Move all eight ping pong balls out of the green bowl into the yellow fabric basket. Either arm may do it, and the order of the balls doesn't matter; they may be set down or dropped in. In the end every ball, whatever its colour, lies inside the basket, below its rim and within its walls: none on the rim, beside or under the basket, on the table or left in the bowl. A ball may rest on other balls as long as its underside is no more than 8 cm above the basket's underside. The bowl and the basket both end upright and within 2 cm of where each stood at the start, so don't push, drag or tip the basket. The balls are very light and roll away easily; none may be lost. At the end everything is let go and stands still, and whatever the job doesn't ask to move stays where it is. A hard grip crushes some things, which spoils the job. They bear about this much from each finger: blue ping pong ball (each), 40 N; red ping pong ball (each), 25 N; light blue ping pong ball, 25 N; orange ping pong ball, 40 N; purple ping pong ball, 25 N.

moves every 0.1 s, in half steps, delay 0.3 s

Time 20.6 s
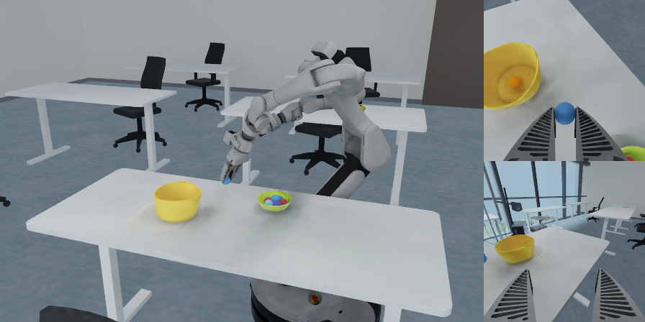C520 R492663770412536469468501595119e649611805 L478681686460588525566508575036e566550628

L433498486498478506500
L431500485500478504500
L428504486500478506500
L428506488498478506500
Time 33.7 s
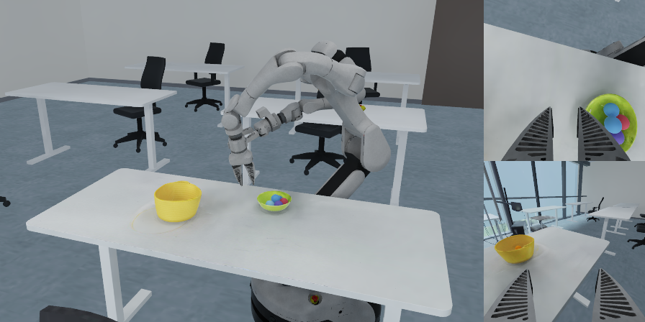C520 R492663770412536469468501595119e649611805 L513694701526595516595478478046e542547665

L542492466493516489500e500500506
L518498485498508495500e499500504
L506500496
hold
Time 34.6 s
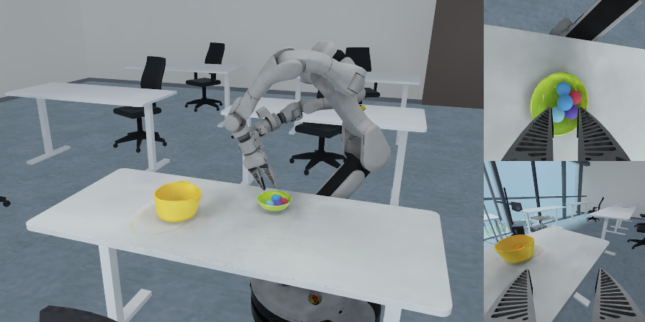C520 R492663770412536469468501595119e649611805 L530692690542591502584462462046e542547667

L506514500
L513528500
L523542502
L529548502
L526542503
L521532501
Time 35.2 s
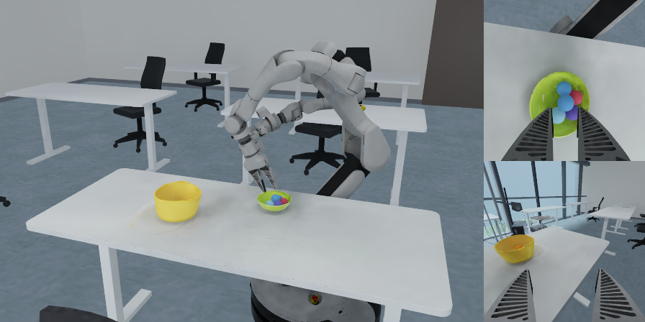C520 R492663770412536469468501595119e649611805 L532696689541591502584463461046e541549667

L515524501
L513520500
L510514502500498500495
L508508501500498500495
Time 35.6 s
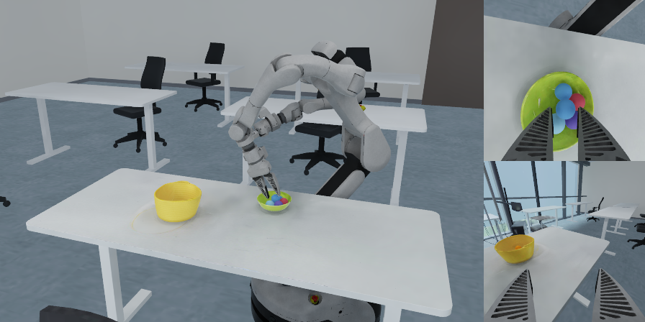C520 R492663770412536469468501595119e649611805 L535703690541591502584462461046e540552667

L504504500500500500495
L504504501500500500495
L504502501500500500495
L504502501500500500495
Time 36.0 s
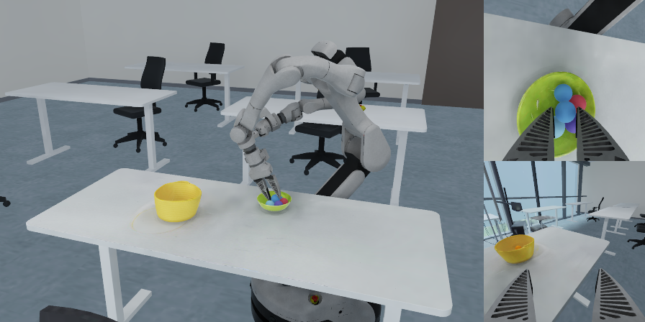C520 R492663770412536469468501595119e649611805 L536704690541591502584463461039e540554667

L500498500
L498494499
L490480498500500500508
L483466500
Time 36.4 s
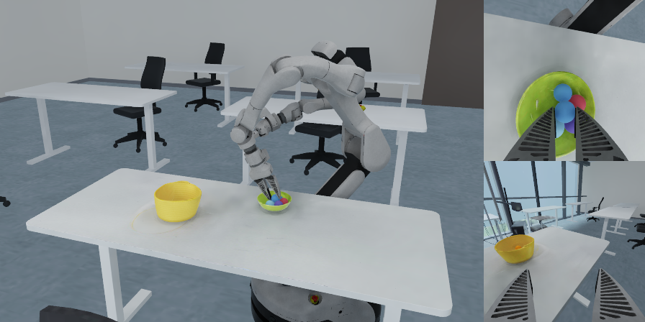C520 R492663770412536469468501595119e649611805 L536705690541591502584463461035e540553667

L480462503
L480464501
L487476501
L490488503
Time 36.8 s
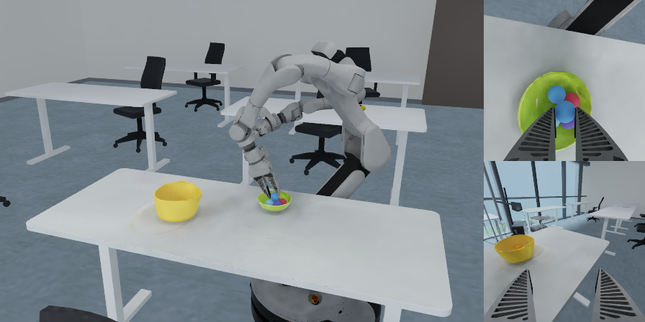C520 R492663770412536469468501595119e649611805 L535699689542591501584462461035e541551667

L496494505
L496496505
L497496503
L497496503
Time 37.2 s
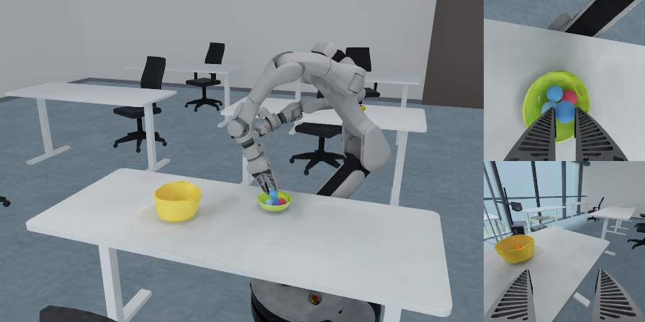C520 R492663770412536469468501595119e649611805 L533697689541591501584462461035e541549667

L497498503
hold
hold
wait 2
L480498497500498504500
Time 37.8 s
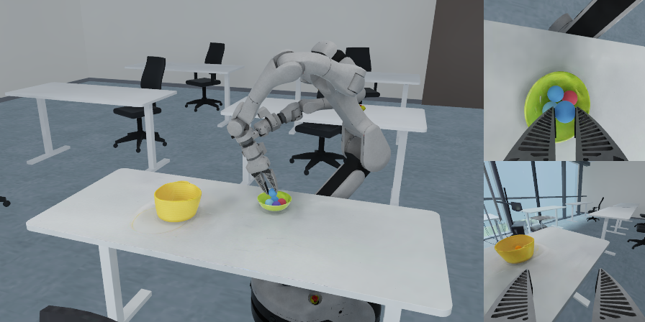C520 R492663770412536469468501595119e649611805 L533697689541591502584463461035e541549667

L461498496498496510500
L441492493499496515500
L432486488498496516500
L428482486498494518500
L428480488498494518500
L428478486498494518500
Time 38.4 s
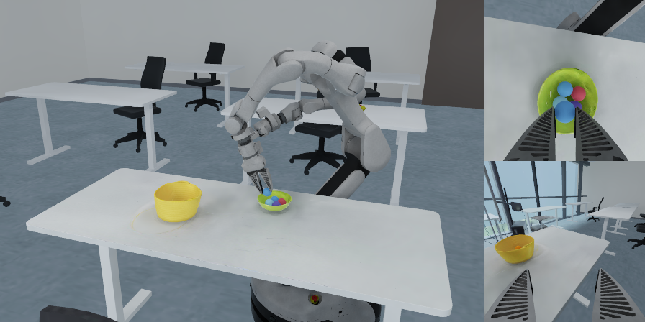C520 R492663770412536469468501595119e649611805 L523695689534594502588469463035e542547667

L428478486499494519500
L428476486499494519500
L428474486498494518500
L429474485498494518500
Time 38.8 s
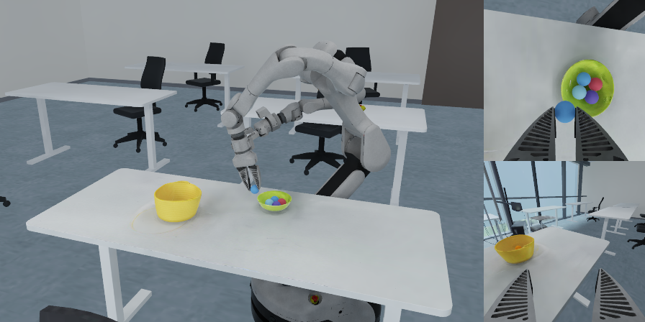C520 R492663770412536469468501595119e649611805 L510691687522598503592480467035e544543666

L429476485498494518500
L429476485498494518500
L428476486498496516500
L429476485498496516500
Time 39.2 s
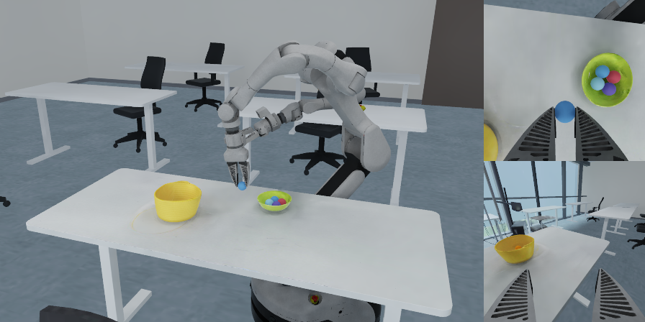C520 R492663770412536469468501595119e649611805 L496686685510599504595492471035e545541666

L430478487498494518500
L430480487498494518500
L428480486498494518500
L428484486498494518500
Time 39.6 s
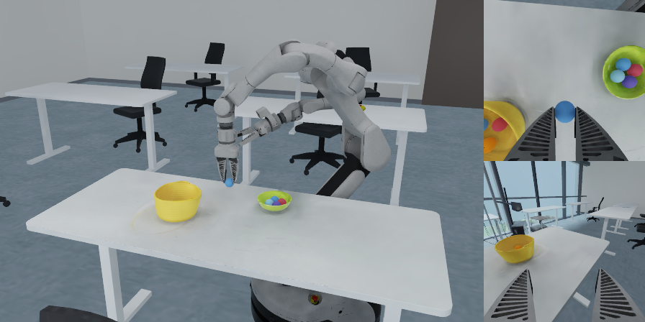C520 R492663770412536469468501595119e649611805 L482681684498600503597503474035e546539666

L428488486498494516500
L430494487498494516500
L430498487498496516500
L432506488498496516500
